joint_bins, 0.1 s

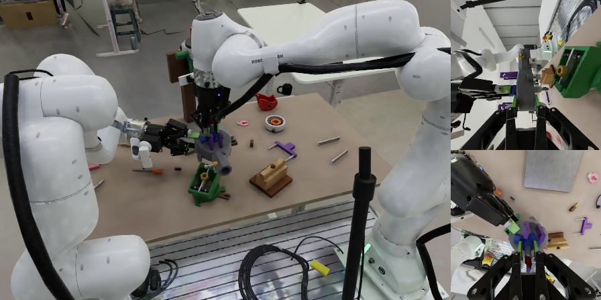R joints 10 8 43 -102 -6 108 35, 366 54 220, 1 1 -100, 36 -93 -1, 28. L joints -4 17 -3 -124 -72 77 -126, 388 97 170, -48 -88 -1, 0 1 -100, 41. Camera -397 231 834, 72 -21 -66, -28 -96 0

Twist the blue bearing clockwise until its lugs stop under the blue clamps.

129 127 127 128 128 128 142 0 128 128 128 128 128 128 128 4
